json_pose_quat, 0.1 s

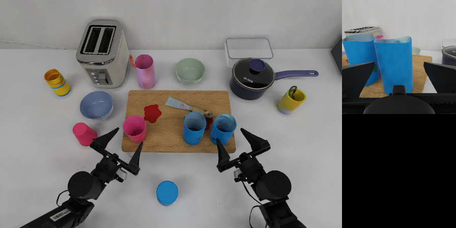R 297 -189 172, 91 41 -2, 41 -91 -7, 87. L 292 130 171, 86 -50 4, -50 -86 -8, 87. Camera 43 -12 789, 47 1 -88, 1 -100 -1
{"right": {"position": [0.297, -0.189, 0.172], "rotation": [0.171, -0.704, -0.126, -0.678], "gripper": 0.087}, "left": {"position": [0.292, 0.130, 0.171], "rotation": [0.160, 0.661, -0.206, 0.704], "gripper": 0.087}}

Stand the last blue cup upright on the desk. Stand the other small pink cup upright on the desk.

{"right": {"position": [0.289, -0.193, 0.179], "rotation": [0.174, -0.707, -0.128, -0.673], "gripper": 0.088}, "left": {"position": [0.283, 0.135, 0.175], "rotation": [0.158, 0.666, -0.208, 0.699], "gripper": 0.088}}
